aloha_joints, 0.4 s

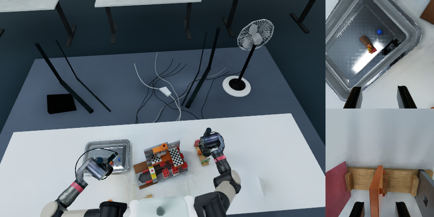R joints -49 -43 10 -72 -43 87 3, 439 -335 85, 11 2 -99, -98 -15 -11, 38. L joints -16 76 -7 -123 54 71 93, 346 344 169, 35 0 -94, -66 -71 -25, 46. Camera -96 -14 1426, 57 -3 -82, -8 -100 -2
[-0.274, 1.318, -0.119, -2.152, 0.946, 1.241, 1.620, 0.95, -0.853, -0.744, 0.178, -1.263, -0.756, 1.514, 0.044, 0.80]

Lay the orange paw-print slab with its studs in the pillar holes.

[-0.274, 1.318, -0.119, -2.152, 0.946, 1.241, 1.620, 0.96, -0.863, -0.722, 0.193, -1.207, -0.741, 1.470, 0.025, 0.81]
